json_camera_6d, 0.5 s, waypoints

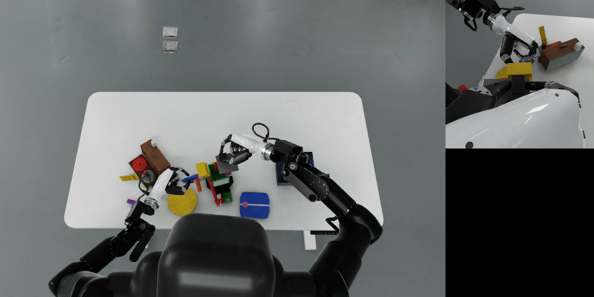R -5 26 1061, -82 44 37, -25 -86 45, 15, tips -19 118 200, -20 161 220, -32 110 174, -53 115 167, -72 125 156. L -122 108 1163, 94 -13 32, -26 -88 41, 19, tips 30 117 189, 33 173 200, 39 126 149, 60 131 142, 82 135 135. Camera 1221, -2 -40 -92
{"right": {"position": [-0.005, 0.026, 1.061], "rotation": [-0.515, -0.277, -0.811, -0.252, -0.856, 0.452], "gripper": 0.015, "thumb": [-0.019, 0.118, 0.200], "index": [-0.020, 0.161, 0.220], "middle": [-0.032, 0.110, 0.174], "ring": [-0.053, 0.115, 0.167], "little": [-0.072, 0.125, 0.156]}, "left": {"position": [-0.122, 0.108, 1.163], "rotation": [-0.230, 0.464, 0.855, -0.262, -0.876, 0.405], "gripper": 0.019, "thumb": [0.030, 0.117, 0.189], "index": [0.033, 0.173, 0.200], "middle": [0.039, 0.126, 0.149], "ring": [0.060, 0.131, 0.142], "little": [0.082, 0.135, 0.135]}}

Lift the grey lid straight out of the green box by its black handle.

{"right": {"position": [0.016, 0.036, 1.045], "rotation": [-0.465, -0.461, -0.755, -0.180, -0.786, 0.591], "gripper": 0.000, "thumb": [-0.019, 0.118, 0.200], "index": [-0.020, 0.161, 0.220], "middle": [-0.032, 0.110, 0.174], "ring": [-0.053, 0.115, 0.167], "little": [-0.072, 0.125, 0.156]}, "left": {"position": [-0.122, 0.108, 1.163], "rotation": [-0.230, 0.464, 0.855, -0.262, -0.876, 0.405], "gripper": 0.024, "thumb": [0.030, 0.118, 0.189], "index": [0.033, 0.172, 0.200], "middle": [0.039, 0.126, 0.149], "ring": [0.060, 0.131, 0.142], "little": [0.082, 0.135, 0.135]}}
